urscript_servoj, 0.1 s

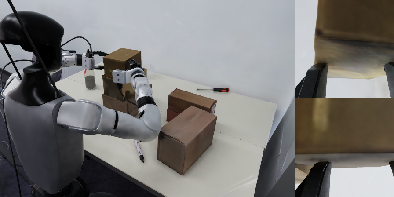R joints -54 -40 35 1 -28 -4 15, 401 3 253, 67 74 -1, 1 1 100, 42. L joints -47 70 -27 -3 1 -13 -24, 386 121 258, 75 -65 -16, -24 -3 -97, 43. Camera -273 -499 595, 73 46 -51, 53 -85 1
servoj([-0.9474, -0.6948, 0.6032, 0.0100, -0.4880, -0.0754, 0.2609]) # right
rq_move(122) # right
servoj([-0.8273, 1.2248, -0.4626, -0.0531, 0.0240, -0.2306, -0.4148]) # left
rq_move(121) # left

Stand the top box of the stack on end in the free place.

servoj([-0.9837, -0.6867, 0.6039, -0.0122, -0.4555, -0.1197, 0.2823]) # right
rq_move(123) # right
servoj([-0.8647, 1.2117, -0.4607, -0.0724, -0.0056, -0.2561, -0.4468]) # left
rq_move(125) # left
